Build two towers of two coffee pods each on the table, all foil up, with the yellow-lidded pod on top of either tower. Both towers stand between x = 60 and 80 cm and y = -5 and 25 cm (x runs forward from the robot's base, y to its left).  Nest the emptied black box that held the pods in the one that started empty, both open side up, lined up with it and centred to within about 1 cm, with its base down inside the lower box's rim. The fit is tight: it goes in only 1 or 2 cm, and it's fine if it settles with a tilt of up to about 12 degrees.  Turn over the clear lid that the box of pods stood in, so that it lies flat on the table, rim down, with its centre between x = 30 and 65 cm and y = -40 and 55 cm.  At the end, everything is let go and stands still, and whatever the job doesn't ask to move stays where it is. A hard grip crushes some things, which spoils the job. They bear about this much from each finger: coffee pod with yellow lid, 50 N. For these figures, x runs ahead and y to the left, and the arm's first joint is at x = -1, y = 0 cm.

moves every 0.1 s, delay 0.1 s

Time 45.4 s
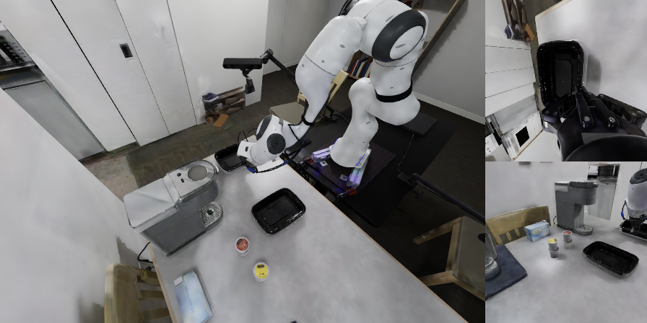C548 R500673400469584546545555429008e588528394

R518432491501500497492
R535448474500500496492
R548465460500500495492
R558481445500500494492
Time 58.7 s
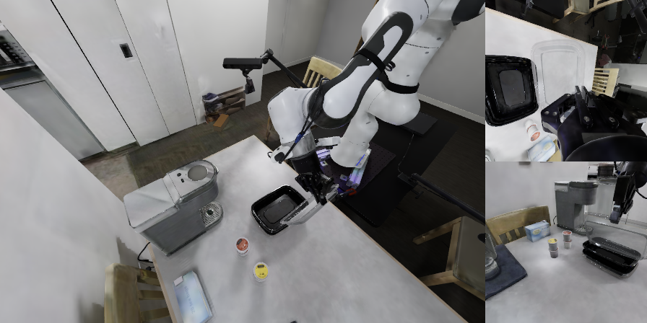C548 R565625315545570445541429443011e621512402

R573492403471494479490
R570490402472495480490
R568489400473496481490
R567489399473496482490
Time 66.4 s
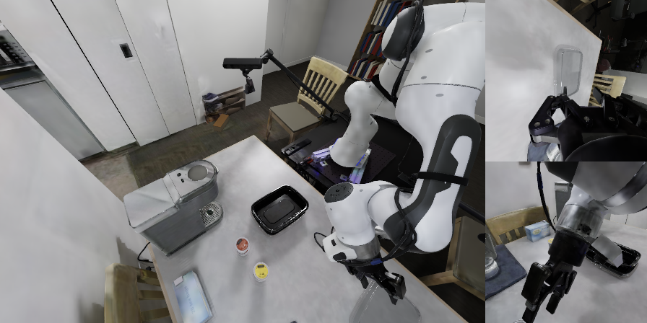C548 R597656264545573449550432446066e610527369

R499489506
R499491505
R498491504
R498490503
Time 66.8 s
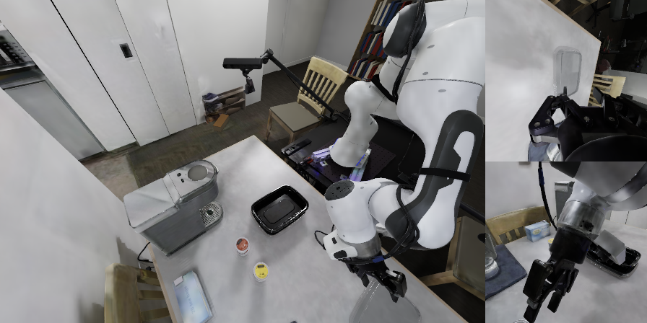C548 R598655264545573450550432446066e611526370

R498490502
R499492502
R500496502
hold
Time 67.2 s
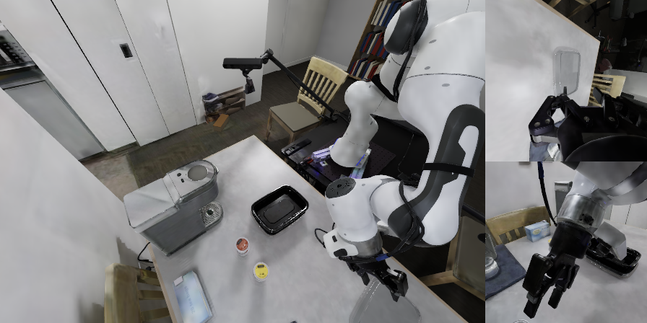C548 R597652265545574450549433445066e612525371

R501502500
R501502499
R500502498
R500502498
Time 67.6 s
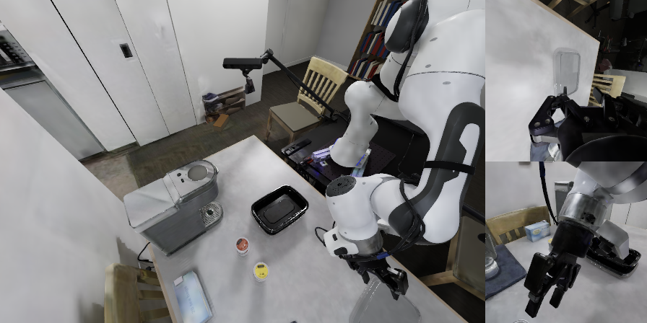C548 R597652266545574450549433444066e612525372

R500502498
R500502498
R500502498
R500502498
R499502498
R499502498
R498501498
R499501498
R499501498
R499501498
R499501498
R499501498
R499500498
R499500498
R499500498
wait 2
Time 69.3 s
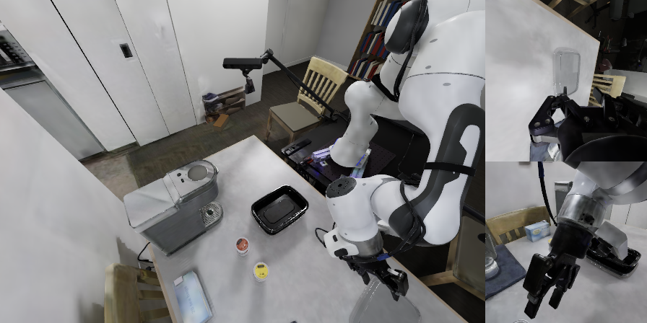C548 R597653265545574450549433444066e612525372

done
